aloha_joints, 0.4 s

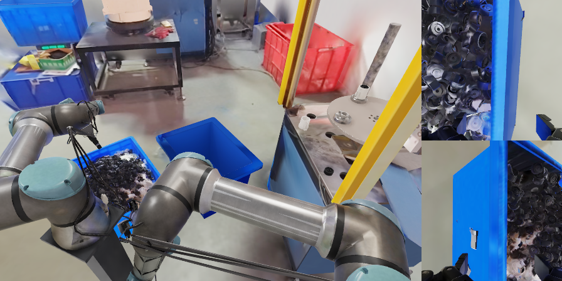R joints -1 -183 -71 24 69 114, 242 427 243, 38 60 -71, 38 59 71, 87. L joints 132 9 18 -97 -108 74, 536 900 243, -4 -45 -89, 46 79 -41, 88. Camera -193 -134 1236, 69 29 -66, 38 -92 0
[2.308, 0.155, 0.321, -1.694, -1.885, 1.289, 1.00, -0.018, -3.188, -1.247, 0.425, 1.196, 1.988, 0.99]

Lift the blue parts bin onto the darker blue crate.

[2.308, 0.155, 0.323, -1.696, -1.885, 1.288, 1.00, -0.022, -3.200, -1.228, 0.417, 1.199, 1.984, 1.00]
